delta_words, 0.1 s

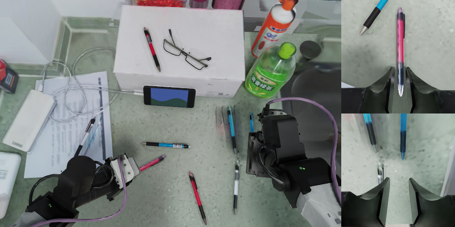R 226 698 95, 4 93 38, 100 -2 -7, 31. L -108 741 70, 71 58 40, 48 1 -88, 18. Camera 760, 0 95 31, 100 0 0

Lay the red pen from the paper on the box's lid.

R left 26 up 7 near 21 tipaway 2 cw 2 tipleft 1 open 6 L left 3 down 13 near 3 tipnear 1 tipleft 1 close 18
